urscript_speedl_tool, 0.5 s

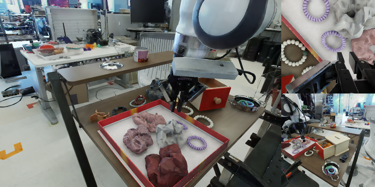R 118 261 421, -5 100 6, -100 -4 -7, 17. Camera 336, 2 46 89, 100 -4 0

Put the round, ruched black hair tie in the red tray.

speedl(in_tool([-0.115, 0.259, 0.017, 0.05, 0.06, 0.00]), a=5)
rq_move(179)
